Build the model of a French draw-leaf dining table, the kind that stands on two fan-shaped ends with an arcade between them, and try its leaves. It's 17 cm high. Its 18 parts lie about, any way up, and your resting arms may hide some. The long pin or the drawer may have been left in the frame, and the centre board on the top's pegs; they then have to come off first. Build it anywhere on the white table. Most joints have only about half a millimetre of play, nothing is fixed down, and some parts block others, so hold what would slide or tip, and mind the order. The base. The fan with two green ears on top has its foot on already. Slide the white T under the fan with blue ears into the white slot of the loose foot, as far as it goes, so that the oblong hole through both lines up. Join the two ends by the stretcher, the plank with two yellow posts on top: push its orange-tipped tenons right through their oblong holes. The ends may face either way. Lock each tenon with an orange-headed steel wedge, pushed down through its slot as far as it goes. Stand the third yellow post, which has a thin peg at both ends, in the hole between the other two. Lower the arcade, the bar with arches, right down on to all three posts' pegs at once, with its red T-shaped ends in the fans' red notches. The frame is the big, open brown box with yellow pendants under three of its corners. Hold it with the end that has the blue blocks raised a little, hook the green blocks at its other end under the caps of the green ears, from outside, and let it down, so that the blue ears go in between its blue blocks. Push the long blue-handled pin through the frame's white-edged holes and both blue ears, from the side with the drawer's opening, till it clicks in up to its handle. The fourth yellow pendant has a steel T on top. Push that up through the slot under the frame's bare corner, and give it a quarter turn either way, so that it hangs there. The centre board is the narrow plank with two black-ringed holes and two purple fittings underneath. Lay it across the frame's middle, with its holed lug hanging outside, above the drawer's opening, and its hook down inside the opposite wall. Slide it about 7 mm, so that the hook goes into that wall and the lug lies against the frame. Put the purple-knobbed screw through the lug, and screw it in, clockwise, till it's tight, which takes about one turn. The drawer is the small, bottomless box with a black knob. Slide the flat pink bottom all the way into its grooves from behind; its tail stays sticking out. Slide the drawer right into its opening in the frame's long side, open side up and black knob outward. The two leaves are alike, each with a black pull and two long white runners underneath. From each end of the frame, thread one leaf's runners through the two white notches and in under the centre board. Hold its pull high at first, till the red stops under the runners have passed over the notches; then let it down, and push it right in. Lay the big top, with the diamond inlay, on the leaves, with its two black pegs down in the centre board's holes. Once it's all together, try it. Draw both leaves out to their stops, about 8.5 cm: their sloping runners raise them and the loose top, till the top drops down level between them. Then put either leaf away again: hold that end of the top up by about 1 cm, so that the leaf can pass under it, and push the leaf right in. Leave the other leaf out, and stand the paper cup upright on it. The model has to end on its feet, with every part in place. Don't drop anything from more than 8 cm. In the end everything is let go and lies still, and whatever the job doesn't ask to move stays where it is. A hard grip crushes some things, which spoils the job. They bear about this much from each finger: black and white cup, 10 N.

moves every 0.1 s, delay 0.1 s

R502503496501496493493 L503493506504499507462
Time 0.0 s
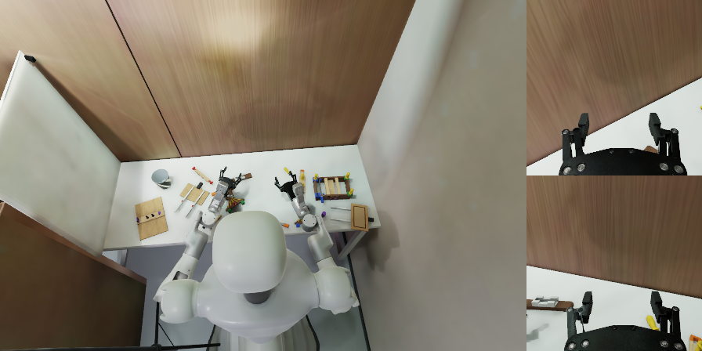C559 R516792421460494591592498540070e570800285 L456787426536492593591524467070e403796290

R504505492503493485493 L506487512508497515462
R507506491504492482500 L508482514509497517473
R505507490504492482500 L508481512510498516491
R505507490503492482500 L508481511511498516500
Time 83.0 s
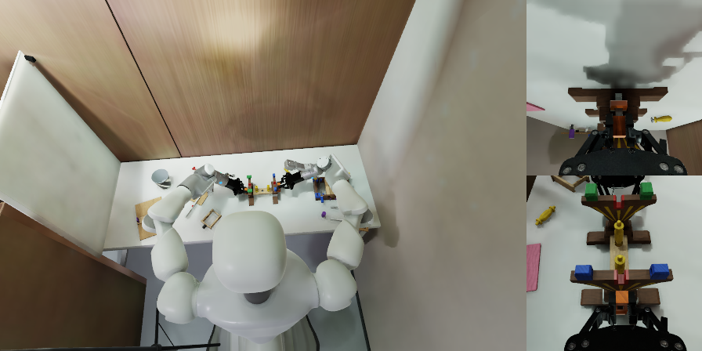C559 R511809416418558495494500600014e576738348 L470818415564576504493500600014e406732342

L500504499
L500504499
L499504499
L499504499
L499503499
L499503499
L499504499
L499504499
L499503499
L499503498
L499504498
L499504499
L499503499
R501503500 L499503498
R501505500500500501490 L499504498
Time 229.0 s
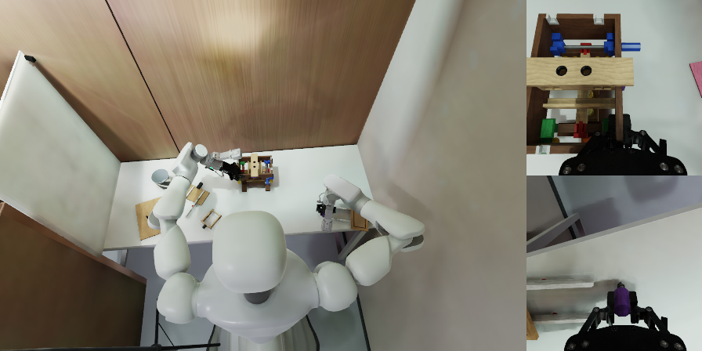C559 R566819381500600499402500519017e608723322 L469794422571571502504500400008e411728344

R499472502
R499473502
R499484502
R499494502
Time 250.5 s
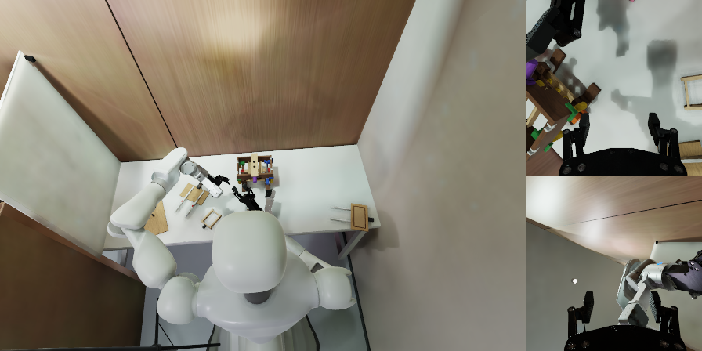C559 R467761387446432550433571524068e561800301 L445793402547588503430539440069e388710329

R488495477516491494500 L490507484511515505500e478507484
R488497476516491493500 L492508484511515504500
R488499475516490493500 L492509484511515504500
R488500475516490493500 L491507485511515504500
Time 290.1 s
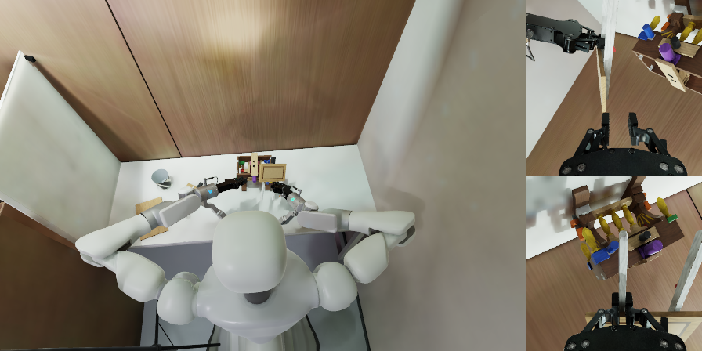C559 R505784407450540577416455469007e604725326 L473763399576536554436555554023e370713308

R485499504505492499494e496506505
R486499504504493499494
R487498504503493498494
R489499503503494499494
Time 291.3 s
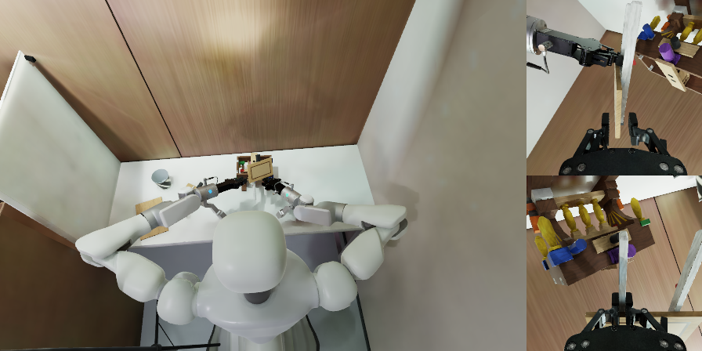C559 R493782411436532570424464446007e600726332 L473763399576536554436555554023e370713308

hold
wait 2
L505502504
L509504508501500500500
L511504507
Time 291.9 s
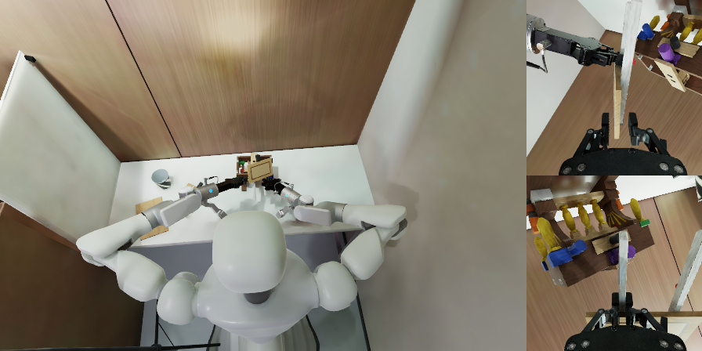C559 R493782411435532569424464446007e600726332 L473763400576536554436555554023e370713309

L509504505
L508503505
L507503504
L507502503
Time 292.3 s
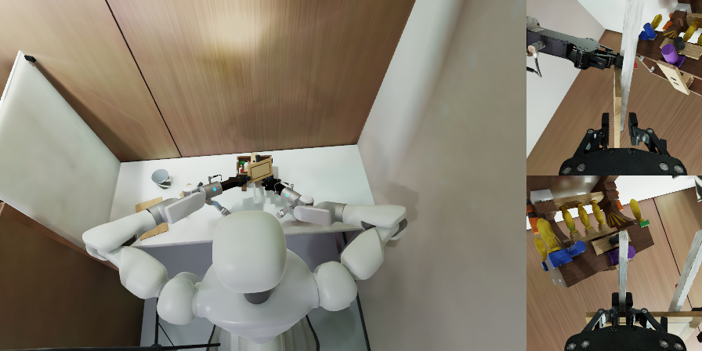C559 R493782411435532569424464446007e600726332 L477765403576536554436554554023e373713313

L507502503
L506502503
L505502502
L503500501501501500477
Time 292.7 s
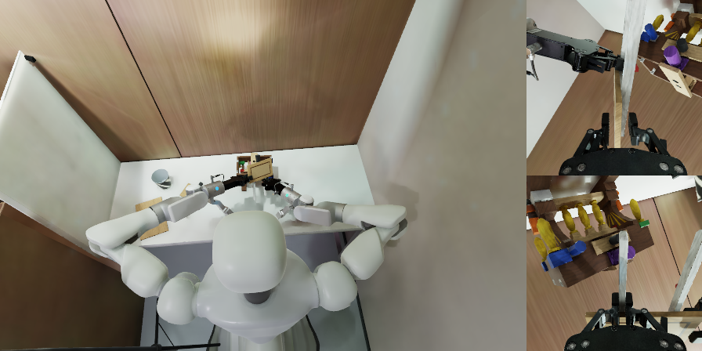C559 R493782410435532569424464446007e600726332 L478766404576536554436554554023e374713315

L502499500501501500477
L502500500500500500487
L501500500500500500494
L501500500500500500494
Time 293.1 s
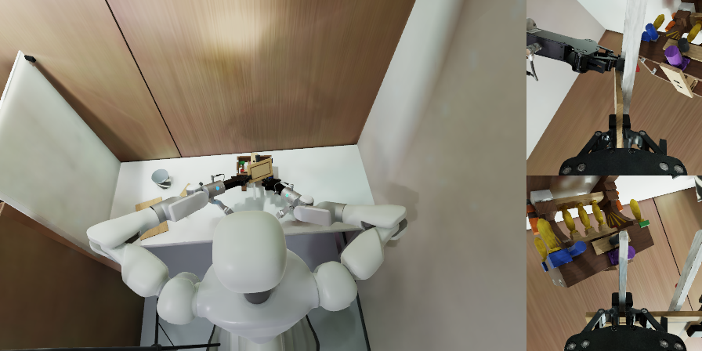C559 R493782410435532569424464446007e600726332 L479766404576536554436554555007e375713316

L501500500500500500494
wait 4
R499499500500500500517
R499499500500500500517
R500500500500500500513
hold
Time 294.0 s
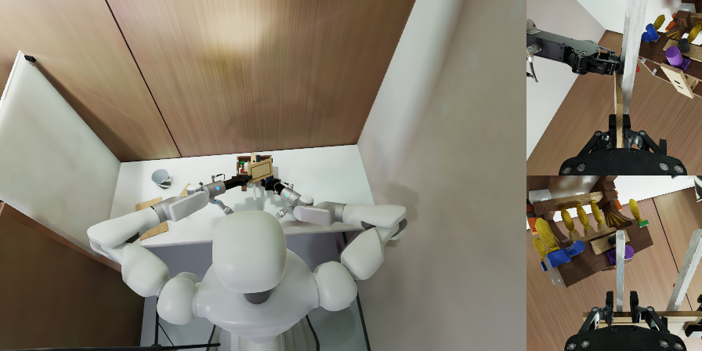C559 R493782410435532569424464445021e600726332 L479766404576536554436554555007e375713316

hold
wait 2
R502500499
R503500497
R506497493
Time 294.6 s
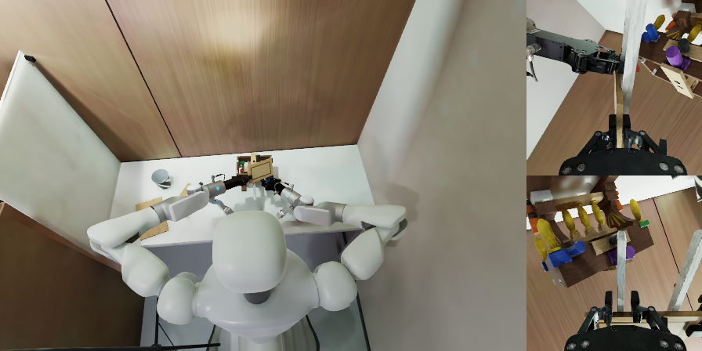C559 R493782410435532569424464446022e600726331 L479766404576536554436554555007e375713316

R508496491
R508495492
R506496494
R505497495
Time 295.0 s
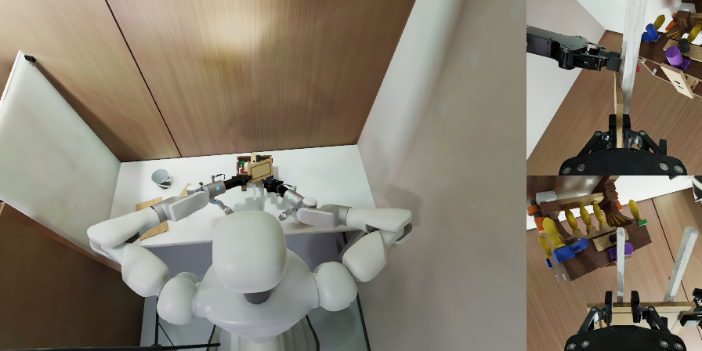C559 R496781407435532569424464446022e603725328 L479766404576536554436554555007e375713316

R505497495
R505497495
R505497495
R504498496
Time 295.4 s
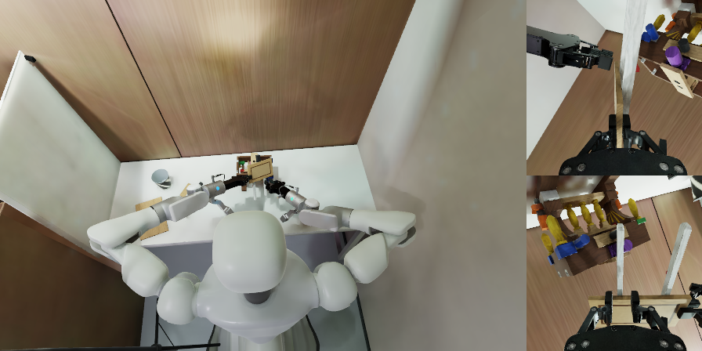C559 R498780405435532569424464446022e605725326 L479766404576536554436554555007e375713316

R502499498e503505496
Re502504498
hold
hold
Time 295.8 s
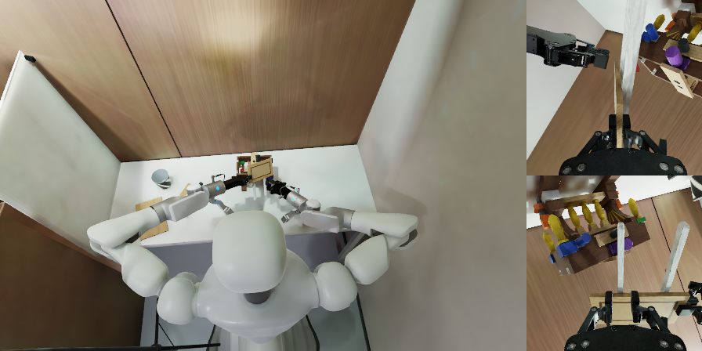C559 R499779404435532569424464446022e606726324 L479766404576536554436554555007e375713316

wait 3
R504487507497500501500 L494493502500496497494
R508474513494499503500 L487486505500492494494
R511462518494500504500 L484482506500491492494
R508474513496500502500 L490487504500494494494
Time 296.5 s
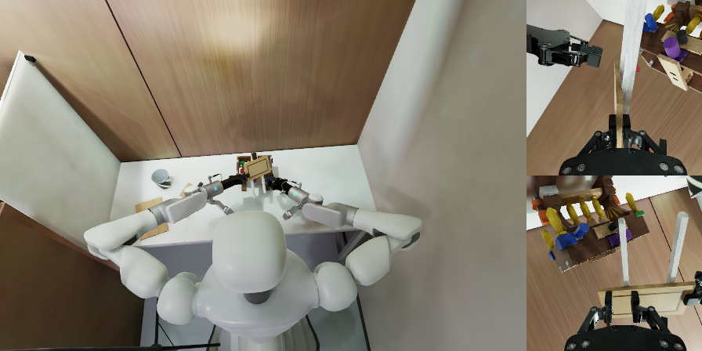C559 R500775406434535567425460447022e607725322 L477763405574533558435557551007e373714314

R503475515495500504500 L490490504500494494494
R502474519491499505500 L487489505499491493494
R501467523491499505500 L484489505499490492494
R494472525489499506500 L483493505499490491494
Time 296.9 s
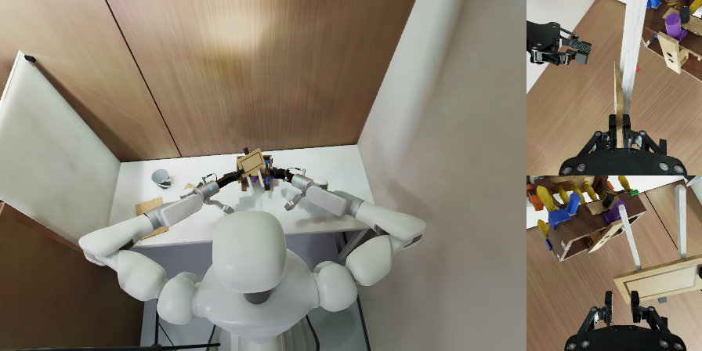C559 R502764413432540561428449453022e606721323 L470757408569524568436565542007e370716309

R486477528488499506500 L480499507499489490494
R486483523491499505500 L485501505499491492494
R486483523490499505500e481498521 L486503504499491492494
R485484525487499506500e476498525 L483504505499489491494
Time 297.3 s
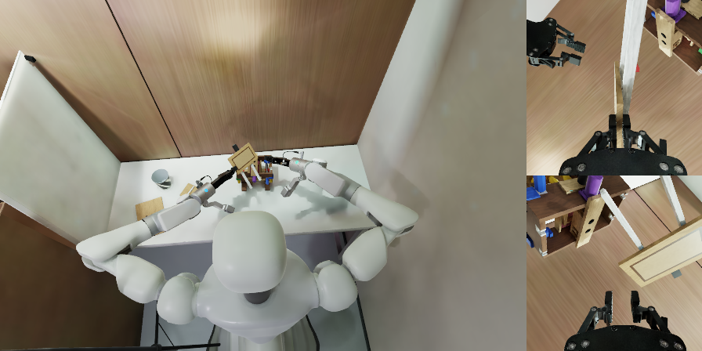C559 R498756423428545553433437461022e599716330 L463756410561516577440573533007e367720306

R487485523490499506500 L485506504498491492494
R484491522489499505500 L486506504498491492494
R479494525487499506500 L483504506499489491494
R480494522490499505500 L486505504499492492494
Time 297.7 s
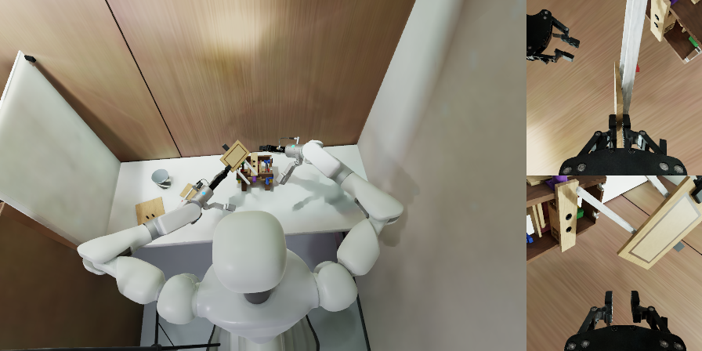C559 R491751432423548543439426473022e589715339 L455757413550510586446581523007e366723305

R479503518491500504500 L486505504499492492494e498513499
R474511517491500504500 L482505506499489490494
R476512512493499503500 L486506504499491492494
R480511510494499503500 L485506505499490491494
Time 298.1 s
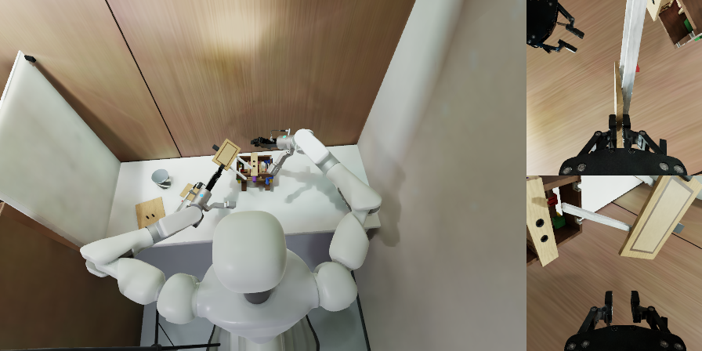C559 R481753439420549536443420483022e575717347 L448759415538504592454587515007e366728305

R479511511494500503500 L481505507499487488494
R485509506496500502500 L480512507498486488494
R495503501 L479517507498487488494
L479523508499487488494
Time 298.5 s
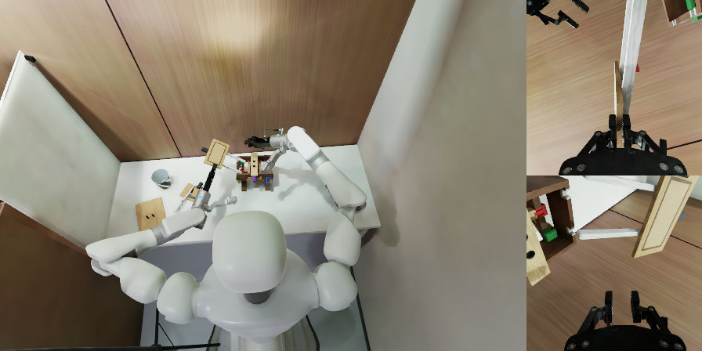C559 R475756441419549532445417488022e567720351 L439762418520500598467594506007e367732307

L480527507499487489494
L489523504498492493494
L492519503499495495494
L492516504500495495494
